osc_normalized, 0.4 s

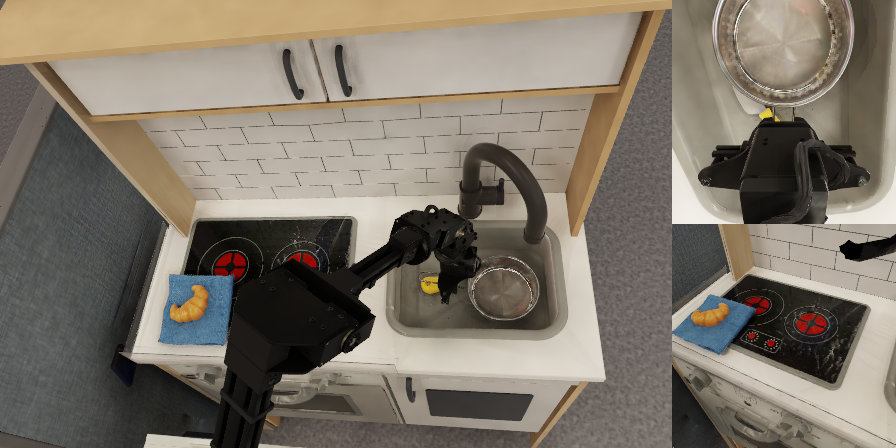R 335 -217 51, 0 -2 -100, -99 11 -1, 19. Camera 1 -237 808, 48 23 -85, 13 -97 -19

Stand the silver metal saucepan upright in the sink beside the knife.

[-0.001, -0.002, -0.071, 0.000, 0.000, 0.000, 0.85]
